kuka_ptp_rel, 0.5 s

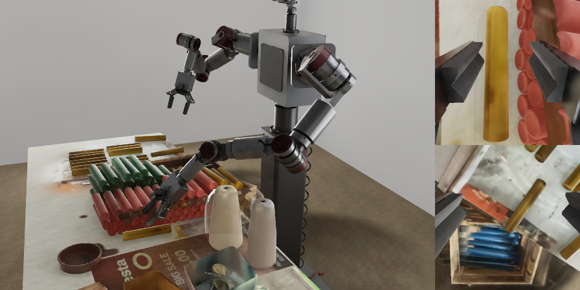R joints 113 -38 -70 -125 67 129 -4, 310 -473 256, 31 2 -95, 63 -76 19, 82. L joints 46 72 -33 -58 -28 39 -67, 619 243 88, 57 -30 -76, 1 -93 38, 42. Camera 894 1739 911, -32 -88 -34, -94 34 0

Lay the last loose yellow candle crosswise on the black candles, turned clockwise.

L: PTP_REL {A1 0.21, A2 2.82, A3 1.44, A4 5.40, A5 2.00, A6 -2.71, A7 -0.64}
L: GRIP(40.6)
